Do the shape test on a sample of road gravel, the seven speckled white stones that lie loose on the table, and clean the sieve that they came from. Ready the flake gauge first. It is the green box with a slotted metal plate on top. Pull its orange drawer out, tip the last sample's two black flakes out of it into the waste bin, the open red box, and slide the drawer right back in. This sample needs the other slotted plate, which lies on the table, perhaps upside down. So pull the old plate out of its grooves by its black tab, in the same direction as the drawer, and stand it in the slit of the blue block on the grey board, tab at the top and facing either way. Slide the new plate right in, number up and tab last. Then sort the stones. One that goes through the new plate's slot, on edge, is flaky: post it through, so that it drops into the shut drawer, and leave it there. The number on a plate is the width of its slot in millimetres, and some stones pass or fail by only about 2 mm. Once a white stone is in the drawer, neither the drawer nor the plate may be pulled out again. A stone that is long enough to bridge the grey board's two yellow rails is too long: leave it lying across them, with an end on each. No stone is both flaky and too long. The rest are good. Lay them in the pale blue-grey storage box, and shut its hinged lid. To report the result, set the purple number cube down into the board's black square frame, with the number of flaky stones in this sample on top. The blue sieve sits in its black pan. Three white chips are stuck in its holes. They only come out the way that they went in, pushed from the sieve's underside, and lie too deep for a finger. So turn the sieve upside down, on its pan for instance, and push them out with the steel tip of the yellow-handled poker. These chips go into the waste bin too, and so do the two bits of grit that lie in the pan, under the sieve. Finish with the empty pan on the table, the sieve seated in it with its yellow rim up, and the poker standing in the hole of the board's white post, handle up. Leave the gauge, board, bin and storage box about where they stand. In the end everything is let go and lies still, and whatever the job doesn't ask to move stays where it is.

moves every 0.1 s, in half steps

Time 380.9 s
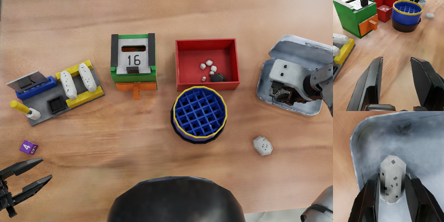C575 R572669306476596514545498589025e574602259 L446634257578534552557493418032e433606194

R506498503
hold
hold
hold
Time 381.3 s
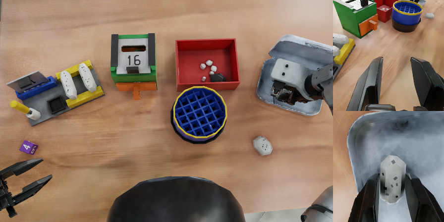C575 R573669306477596515545498589025e575602259 L446634257578534552557493418032e433606194

hold
R498500500500498500514
R498500500500498500508
R500484500500498500506
R502468498
